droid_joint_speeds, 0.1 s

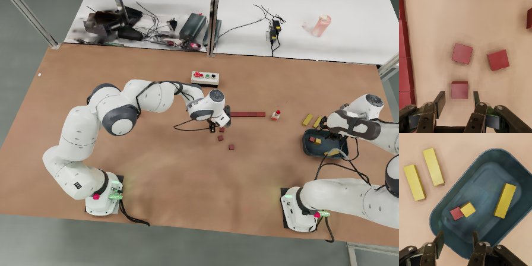R joints 7 -16 -29 -160 -12 144 40, 351 -650 132, -1 0 -100, -77 -64 0, 47. L joints -39 44 -20 -95 21 134 17, 386 -36 32, 0 0 -100, -100 -8 0, 47. Camera -141 14 1178, 39 1 -92, 8 -100 2

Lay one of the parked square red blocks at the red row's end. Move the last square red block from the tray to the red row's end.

[0.00, 0.00, 0.00, 0.00, 0.00, 0.00, 0.00, 0.46, 0.00, 0.00, 0.00, 0.00, 0.00, 0.00, 0.00, 0.47]
